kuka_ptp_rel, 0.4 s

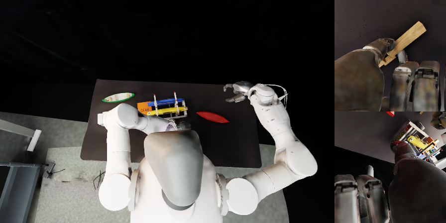R joints 95 -68 -4 81 -90 25 16, 518 -300 222, -6 36 -93, -100 -9 3, 52, tips -48 -67 196, -45 -131 200, -20 -80 98, 0 -81 92, 18 -88 81. L joints 97 -10 -46 98 -128 0 -15, 334 -56 12, 33 6 -94, 19 -98 1, 11, tips -38 86 187, -37 110 193, -16 79 100, 3 80 94, 21 85 83. Camera 67 45 1156, 34 1 -94, 4 -100 0

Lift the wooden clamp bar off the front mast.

R: GRIP(55.1)
L: PTP_REL {A1 -0.10, A2 0.10, A3 -0.06, A4 -0.12, A5 0.11, A6 0.07, A7 0.07}
L: GRIP(26.1)
L: SET_thumb({thumb_x -2.7, thumb_y -5.0, thumb_z 2.3})
L: SET_index({index_x -1.5, index_y 4.5, index_z 2.0})
